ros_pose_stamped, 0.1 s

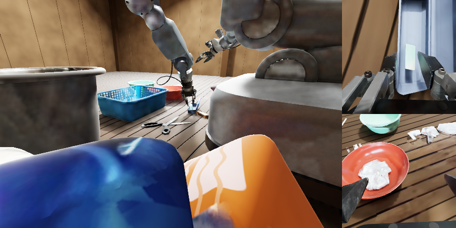R 382 -437 292, 80 -15 -58, -19 -98 -1, 101. L 295 -166 46, 6 -45 -89, -92 -37 12, 29. Camera -153 670 330, 55 -76 -35, -81 -59 0
right_pose: {position: {x: 0.3824, y: -0.4374, z: 0.2925}, orientation: {x: 0.885, y: -0.085, z: 0.455, w: 0.039}}
right_gripper: {position: 0.1014}
left_pose: {position: {x: 0.2946, y: -0.1659, z: 0.0457}, orientation: {x: 0.814, y: -0.533, z: 0.152, w: 0.175}}
left_gripper: {position: 0.0287}

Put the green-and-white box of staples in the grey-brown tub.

right_pose: {position: {x: 0.3825, y: -0.4376, z: 0.2926}, orientation: {x: 0.885, y: -0.085, z: 0.455, w: 0.039}}
left_pose: {position: {x: 0.2943, y: -0.1661, z: 0.0459}, orientation: {x: 0.814, y: -0.533, z: 0.152, w: 0.175}}
left_gripper: {position: 0.0240}
